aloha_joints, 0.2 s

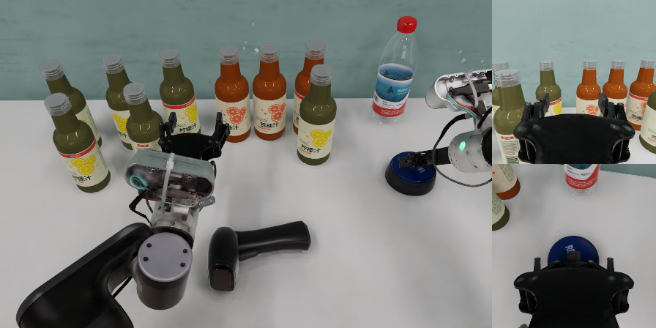R joints 36 41 -34 -85 66 52 -25, 586 -275 59, 64 7 -77, 11 -99 0, 0. L joints -24 24 51 -88 -22 2 39, 593 100 169, 99 -11 1, -11 -99 0, 66. Camera 110 25 588, 68 0 -73, -4 -100 -4
[-0.411, 0.416, 0.893, -1.529, -0.388, 0.033, 0.678, 0.99, 0.620, 0.713, -0.595, -1.477, 1.155, 0.912, -0.436, 0.00]

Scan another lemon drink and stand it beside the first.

[-0.390, 0.433, 0.872, -1.536, -0.386, 0.031, 0.656, 1.00, 0.620, 0.713, -0.595, -1.477, 1.155, 0.912, -0.436, 0.00]
